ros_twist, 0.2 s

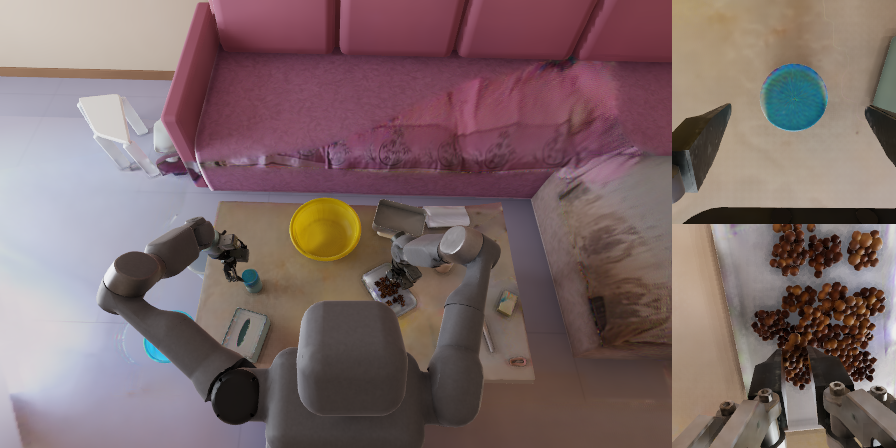R 485 -210 45, 0 0 -100, -52 86 0, 18. L 466 358 172, 0 -32 -95, -100 3 0, 87. Camera -83 28 1523, 49 0 -87, 2 -100 1

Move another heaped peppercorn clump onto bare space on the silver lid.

right_twist: {linear: {x: -0.077, y: -0.114, z: -0.013}, angular: {x: 0.00, y: 0.00, z: 0.00}}
right_gripper: {position: 0.000}
left_twist: {linear: {x: 0.000, y: 0.000, z: 0.000}, angular: {x: 0.00, y: 0.00, z: 0.00}}
left_gripper: {position: 0.088}
